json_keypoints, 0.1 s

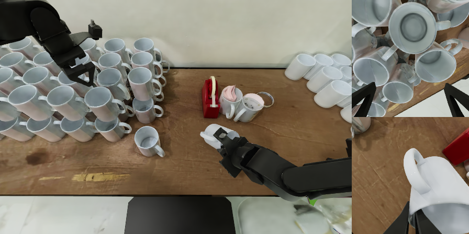R 382 -125 88, 49 30 -82, 70 -70 16, 7. L 559 305 262, 6 4 -100, -73 -69 -7, 99. Base. Camera 217 26 593, 50 0 -87, 0 -100 0
{"right": {"points": [323.2, -161.0, 186.4, 372.0, -115.4, 85.8, 391.0, -134.3, 90.2]}, "left": {"points": [552.0, 299.7, 381.6, 515.4, 263.9, 257.7, 602.0, 345.8, 266.1]}, "base": [0.0, 0.0, 0.000]}

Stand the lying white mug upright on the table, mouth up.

{"right": {"points": [334.2, -165.3, 199.6, 373.4, -127.7, 92.1, 388.5, -140.5, 95.1]}, "left": {"points": [552.1, 299.6, 381.4, 515.6, 263.8, 257.5, 602.1, 345.6, 265.9]}, "base": [-0.2, 0.0, 0.000]}
